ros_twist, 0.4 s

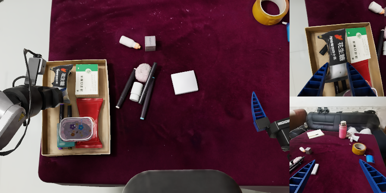R 343 -322 246, 94 24 -26, 25 -97 -1, 102. L 400 278 85, 39 -29 -87, -13 -96 26, 40. Camera 127 18 1151, 23 -1 -97, -2 -100 0

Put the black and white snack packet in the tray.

right_twist: {linear: {x: 0.000, y: 0.000, z: 0.000}, angular: {x: 0.00, y: 0.00, z: 0.00}}
right_gripper: {position: 0.102}
left_twist: {linear: {x: 0.000, y: -0.001, z: -0.020}, angular: {x: 0.00, y: 0.00, z: 0.00}}
left_gripper: {position: 0.034}
